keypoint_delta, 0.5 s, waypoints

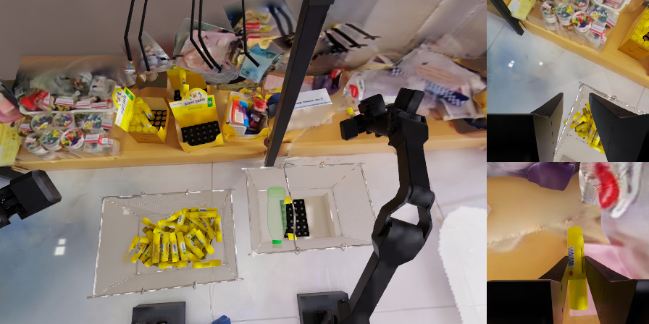R 382 681 422, -17 74 65, 94 -8 33, 15. L -413 431 84, -23 88 41, 87 -1 50, 28. Camera 814, 0 93 36, 100 0 0

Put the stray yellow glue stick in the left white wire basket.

R482459464501500499492500498 L500500500504500502496500498
